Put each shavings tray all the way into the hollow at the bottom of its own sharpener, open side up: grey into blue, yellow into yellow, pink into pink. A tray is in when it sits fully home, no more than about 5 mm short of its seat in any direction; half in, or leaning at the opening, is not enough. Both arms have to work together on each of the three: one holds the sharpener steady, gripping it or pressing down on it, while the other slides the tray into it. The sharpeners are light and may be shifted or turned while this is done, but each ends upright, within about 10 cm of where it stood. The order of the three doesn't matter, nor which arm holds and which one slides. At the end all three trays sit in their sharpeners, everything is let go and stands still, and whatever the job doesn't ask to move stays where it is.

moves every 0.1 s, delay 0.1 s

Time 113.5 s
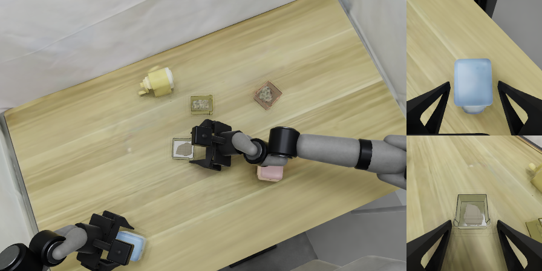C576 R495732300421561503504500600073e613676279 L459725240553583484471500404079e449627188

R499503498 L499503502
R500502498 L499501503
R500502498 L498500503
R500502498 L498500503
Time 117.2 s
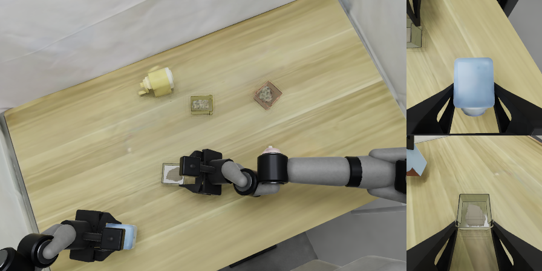C576 R489728281421562502503500600052e609681275 L454719246554584497495500400053e450619188

R490498477e492517482 L498497507500492499500
R489498484e491518480 L497499507500493500500
R488501481 L496500508500491499500
R487500476 L498500509501491499500
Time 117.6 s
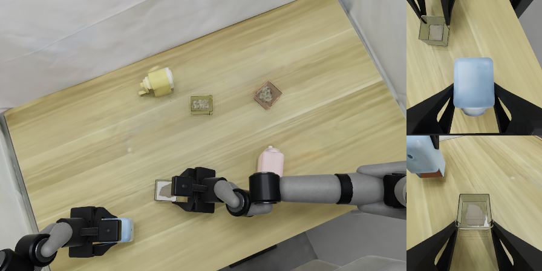C576 R484728270421561502503500600052e605687269 L453719249553584503506500400053e450619188

R491502482 L498500507501492499500
R494503491e493512483 L499499505500494499500
R493504495e493512482 L500501505500496499500
R492505495 L500503504501496499500
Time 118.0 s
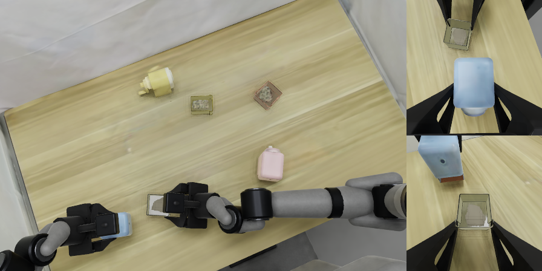C576 R481729263421561502503500600052e601691264 L451720251553585508515500401053e450619188

R491502500 L500503504501497499500
R493503503 L501504503500497498500
R495503502e495506490 L501503502500497498500
R495503502e495507488 L500503501
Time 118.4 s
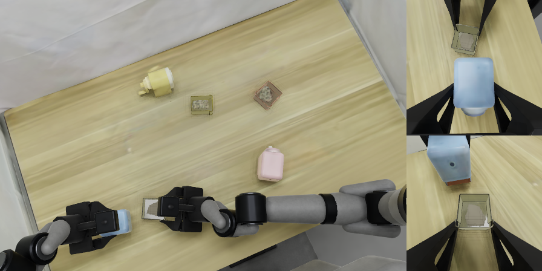C576 R478730261421561502503500600052e599693261 L451721252552584511519501402053e450620188

R496503500 L500503501500498499500
R495501500 L501503501
R497503502 L500502502500498499500
R499503502 L500501502
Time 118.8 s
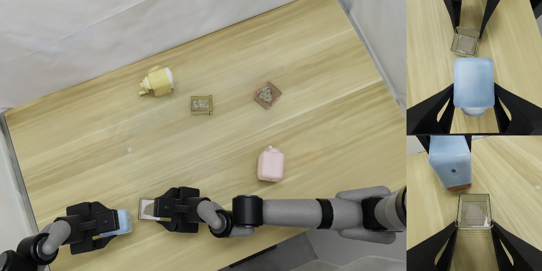C576 R476731261420561502503501600052e597695258 L451722252553584511520501402053e450621188

R500501502e499502495
R500501502e499502496
R501501502
R500499503
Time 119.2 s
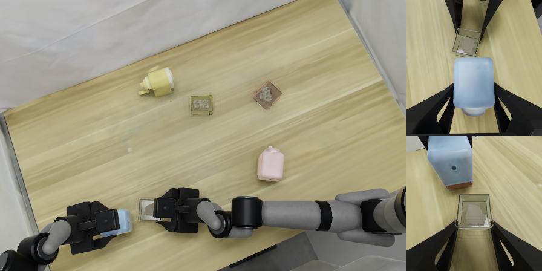C576 R476732261421561502503501600052e597696256 L451722252553584511521500402053e450621188

R500499503
R500499503
R500499502
R500499503
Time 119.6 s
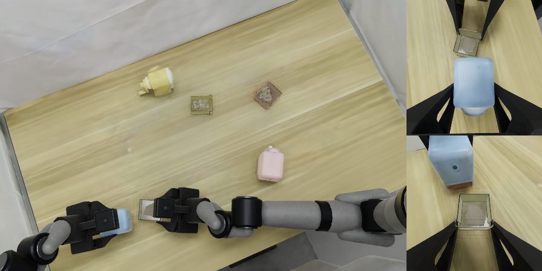C576 R476732261421561502503501600052e597696256 L451722253553584512521501402053e450621188

R500499502
R500499502
R500499502
R500499502
R500499503
R500499503
R500499502
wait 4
R498500499
R496500497
R495501496500501500500
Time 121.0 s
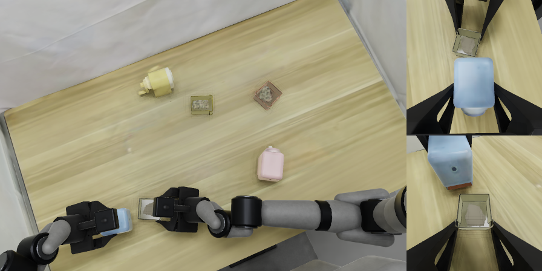C576 R475731261421561502503501600052e596696256 L451722253553584512521501402053e450621188

R496503496
R497504495
R497503495e495505488
R496503494e495505487
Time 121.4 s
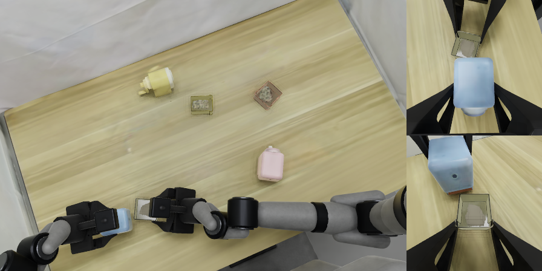C576 R473731261420560504505500600052e594696255 L451722253553584512521501402053e450621188

R496503491
R495501495
R496503495
R496503495
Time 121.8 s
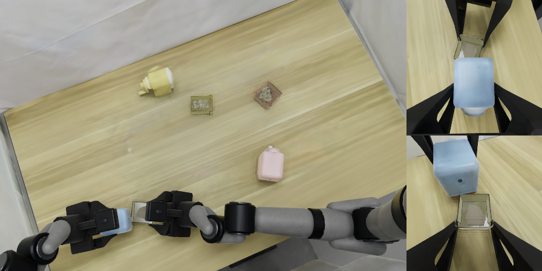C576 R471731259420560504505500600052e593698252 L451722253553584512521501402053e450621188

R497503496
R497503494
R497503494e496503491
R496503493e495503490
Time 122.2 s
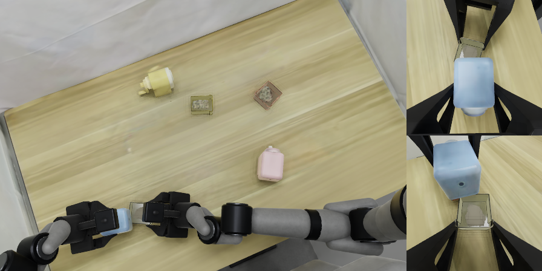C576 R470731258420560504505500600052e591698251 L451722253553584512521501402053e450621188

R496503492
R498503493
R499503492500498499500
R500503491
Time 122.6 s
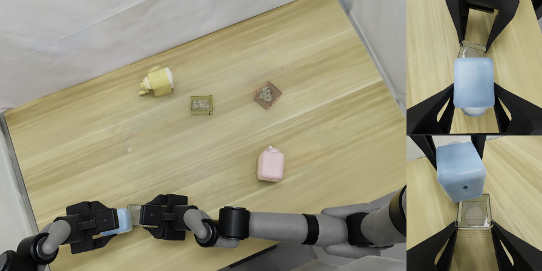C576 R468731257420560504505500600052e590699249 L451722253553584512521501402053e450621188

R499503493500496499500
R499503494500494499500
R498502496500491499500
R497502499500490500500
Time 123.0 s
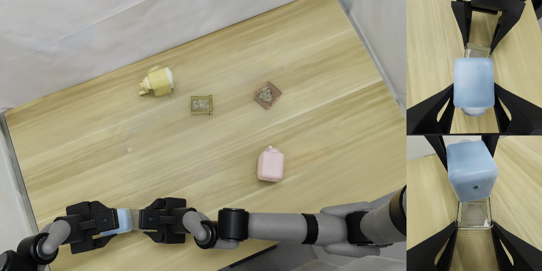C576 R468731255421561499500501600052e589698251 L451722253553584512521501402053e450621188

R497503502501490500500
R496503501500491500500
R498504500500493499500
R497503500500494499500
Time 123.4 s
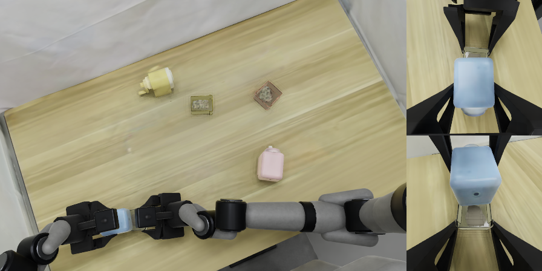C576 R466731255421561491488499599052e588696257 L451722253553584512521500402053e450621188

R496502500499495500500
R494500500499495500500
R494501500499496500500
R494502500
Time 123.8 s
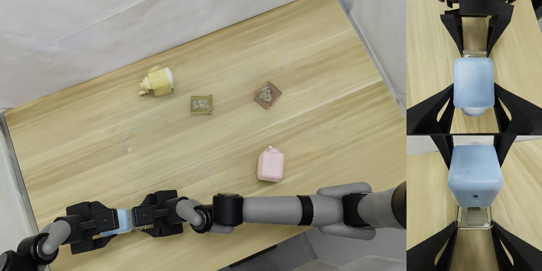C576 R465732256423562485481500598052e587694260 L451722253553584512521500402053e450621188

R495502500500498500500
R495503500
R494502500
R496502500
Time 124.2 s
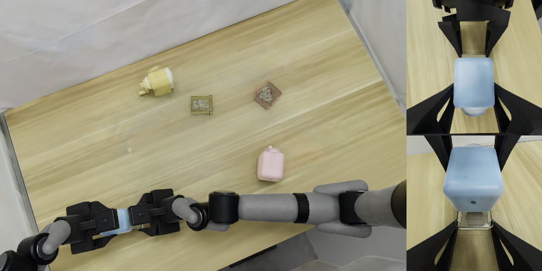C576 R463732256423562484479500598052e585694261 L451722253553584512521500402053e450621188

R499501500
hold
hold
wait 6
R500501500500500500514
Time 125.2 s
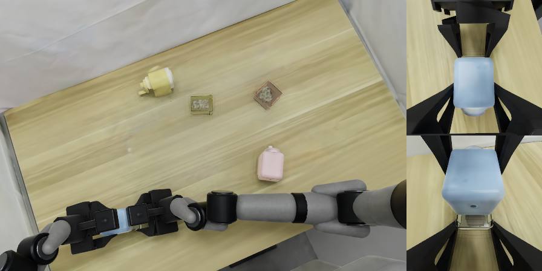C576 R462732256423561483479500598052e584694261 L451722253553584512521500402053e450621188

R500501500500500500513
R500501500500500500509
hold
hold
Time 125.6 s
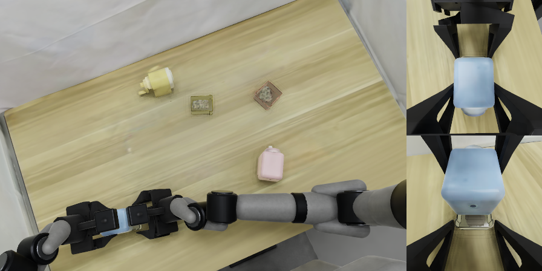C576 R462732256423561483479500598064e584694261 L451722253553584512521500402053e450621188

hold
R507501500 L500504500
R514502501 L500507500
R515502497 L499508500
R512502491 L498508499
R506500485 L498506499
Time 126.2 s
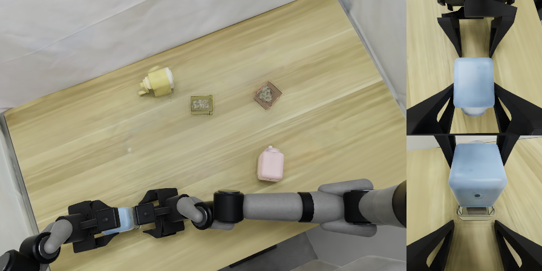C576 R466733256423562484479499598064e588694261 L451724254554583513522501403053e450623188

R503500479 L498505498
R495500483 L498504498
R489499491 L497504499
R488498498 L497503499
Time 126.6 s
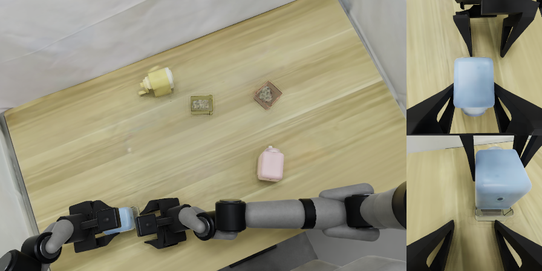C576 R466733250423561482478501598064e588695259 L452725254554583513522501403053e449625188

R491498498 L498502498
R493500498 L498502498
R494500498 L498502498
R495500498 L498502498
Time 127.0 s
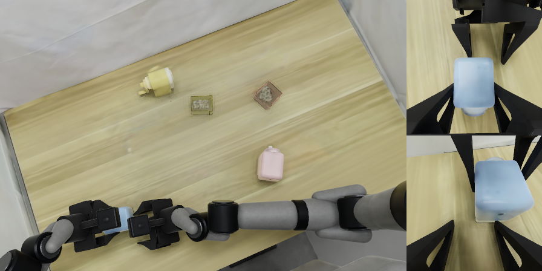C576 R462733250423561482478501598064e585695258 L451725254554583514523501403053e449625187

R495500498 L499502498
R494500498 L499501498
R494499498 L501501498
R494499497 L501501498
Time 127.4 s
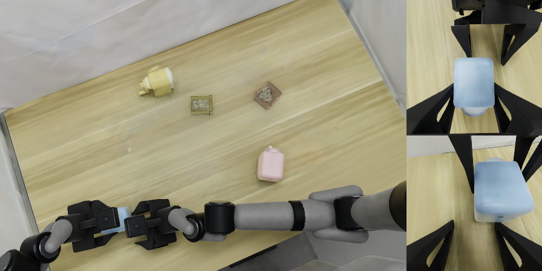C576 R461733249423561483478500598064e583695258 L450726254553584513523501403053e449625188

R496499497 L501501498
R498498497 L502501499
R499498497 L503501499
R498498497 L503501499
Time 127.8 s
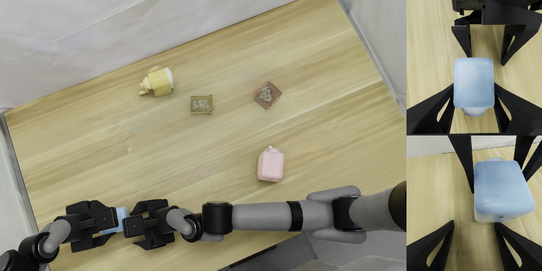C576 R460733249423561483479500598064e582695258 L449726254552584514523501403053e449625188

R498498497 L503501499
R499498497 L503501499
R499498497 L503501498
R499498497 L503501499
R499498497 L502501499
R499498497 L502501499
R499499497 L503501499
R499499497 L503501499
R499499497 L502501499
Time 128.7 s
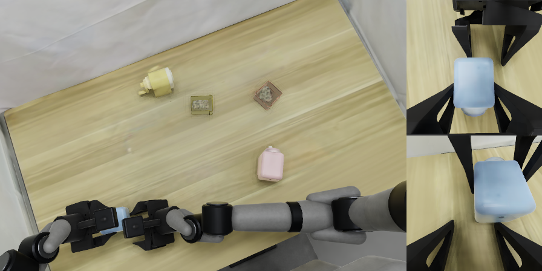C576 R460733249423562484479500598065e582695258 L449726254552584514523501403053e449625188

R499499498 L502501499
R499498498 L503501499
R499498498 L503501499
R499499498 L502501499
R499499498 L503501499
R499499498 L502501499
R499499498 L503501499
R499498498 L503501499
R499499498 L503501499
R500499498 L502501499
R500499498 L503501499
R500499498 L502501499
R508499499 L502501499500500500521
R515498501 L502501499500500500521
R513500503 L502501499500500500514
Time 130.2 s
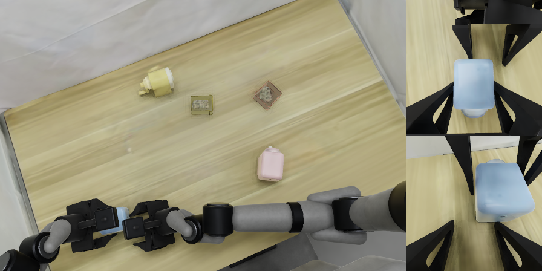C576 R461732249422561483479500598065e583695258 L450726254553584513523501403065e449625188

R508504505
R511497512 L496487498
R518491519 L492474498
R522494530500502499500 L493471512500499502500
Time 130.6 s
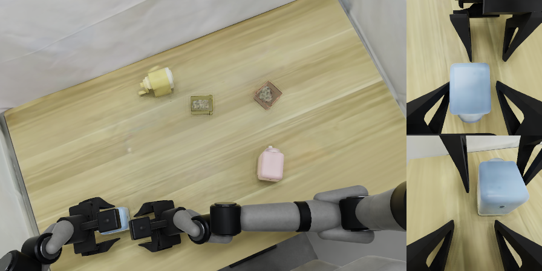C576 R464730249422560483478500598065e587695259 L451725252554583512522500402072e449624188

R523499537500503499500 L495473528500499504500
R521501534 L502479530500499503500
R520500531501502499500 L507488532500498502500
R519497532 L509493535500498502500
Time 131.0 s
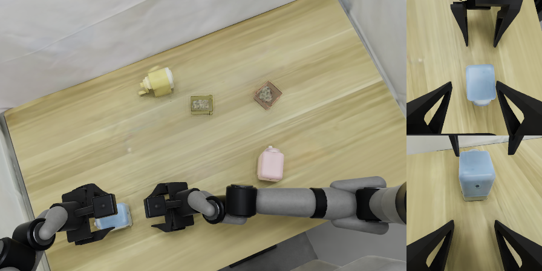C576 R472729261422561485481500598065e595693263 L450716260550586512524500403072e450620188

R519497534500502500500 L511495538501498502500
R519498534 L511497537500499502500
R519498533501502500500 L510497537500499503500
R519497534 L512495539501499503500
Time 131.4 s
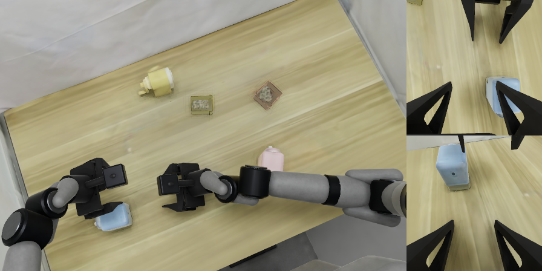C576 R479728273422561487484500599065e601690267 L454715275547587512527499404072e449632189

R520497533500502500500 L511494539501499503500
R520497534 L510493540501498503500
R519496533501502500500 L510493540501498502500
R519496534 L510495539500498502500
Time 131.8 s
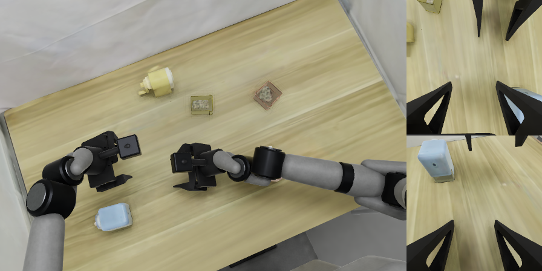C576 R485727285421560489487501599065e607687269 L459714289543589513528500404072e450647195

R519495533500502500500 L508496538500498503500
R520496534 L508494539500498503500
R519495533501502500500 L508494538500498503500
R519495532 L508495538500498503500
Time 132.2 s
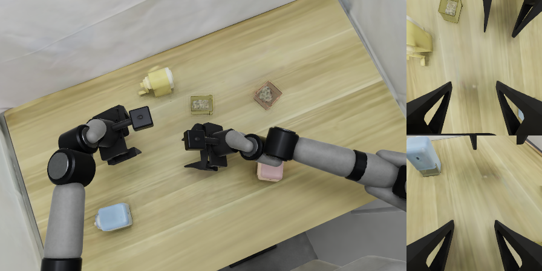C576 R492726297421560491489501599065e612684272 L463713304539591513530500405072e453655207

R519496533501502500500 L509495538499498503500e507496537
R519496534 L508494538499498503500e508492538
R520497534500502499500 L506491540501498504500
R521497534 L505491541501498504500
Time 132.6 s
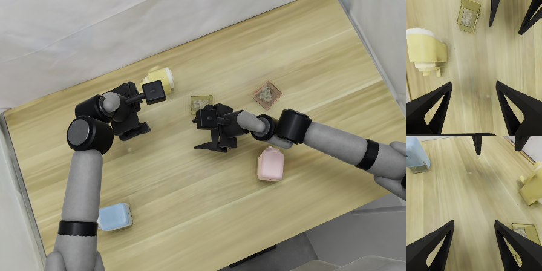C576 R498724308420560493491500600065e615681274 L467713317536593511532499405072e456656221

R520496533501502500500 L509496536499498503500
R518497529 L510498531
R515498524500502499500 L507497526500499502500e511487527
R512497521 L504496521e508484522
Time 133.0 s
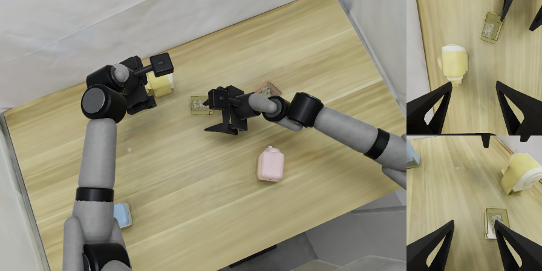C576 R505724319420560495494500600065e618679276 L470712331532594511534500406072e462656234

R510496518 L501495518501498502500
R509499515 L501497515
R508501513 L500501512
R507501512501501500500 L498503510500499502500
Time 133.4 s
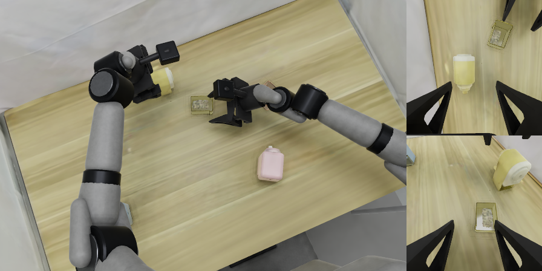C576 R507724324420560495494501600065e618678277 L473712337532594511535499406072e465652241

R506499511 L497501508e504491509
R505499510 L498498508e503489508
R506500510 L498498508
R506500510 L499501507
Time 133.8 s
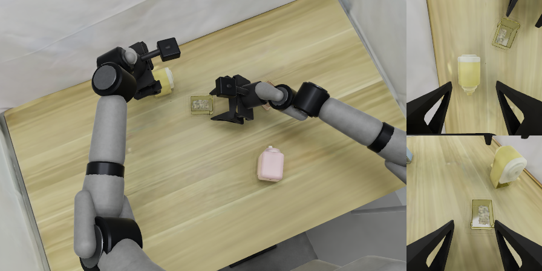C576 R508725326420560496495500600065e618678277 L472713339529595511535500406072e467651244

R505498510 L500502506
R504498509 L498500505
R503497507 L496499504
R503497506 L494498503
